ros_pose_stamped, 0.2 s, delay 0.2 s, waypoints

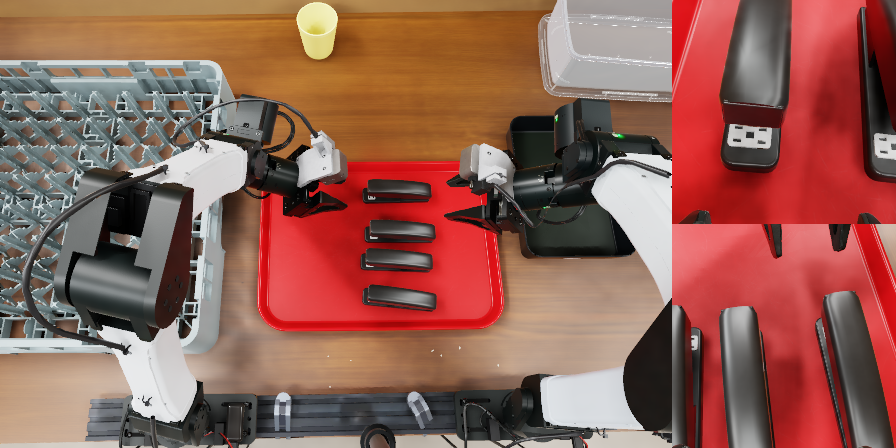R 304 -150 147, 11 77 -63, 99 -16 -2, 52. L 353 22 62, -3 -82 -57, -99 -4 11, 47. Camera 64 30 785, 31 0 -95, -2 -100 0
right_pose: {position: {x: 0.3044, y: -0.1498, z: 0.1469}, orientation: {x: -0.690, y: -0.581, z: -0.323, w: 0.286}}
right_gripper: {position: 0.0515}
left_pose: {position: {x: 0.3526, y: 0.0220, z: 0.0616}, orientation: {x: 0.655, y: -0.596, z: 0.300, w: 0.356}}
left_gripper: {position: 0.0471}

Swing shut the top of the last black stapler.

right_pose: {position: {x: 0.3025, y: -0.1530, z: 0.1500}, orientation: {x: -0.690, y: -0.578, z: -0.329, w: 0.286}}
left_pose: {position: {x: 0.3663, y: 0.0150, z: 0.1093}, orientation: {x: 0.614, y: -0.605, z: 0.357, w: 0.360}}
left_gripper: {position: 0.0484}
